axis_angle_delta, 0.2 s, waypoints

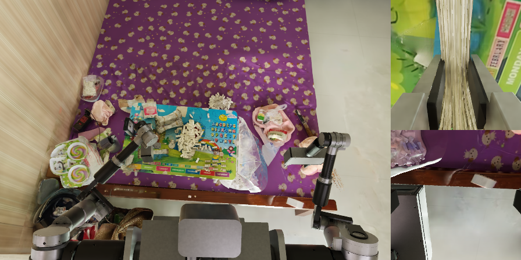R 385 -422 119, -2 0 -100, 1 -100 0, 82. L 458 239 45, 0 0 -100, -100 -10 0, 14. Camera 20 29 1293, 41 0 -91, 2 -100 1

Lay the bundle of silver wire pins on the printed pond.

right position: 0.0 0.2 -0.1; rotation: 0.40 -0.73 0.56 0.1
left position: 0.0 -0.3 -1.6; rotation: -0.98 -0.20 0.08 0.2; gripper: 0.8
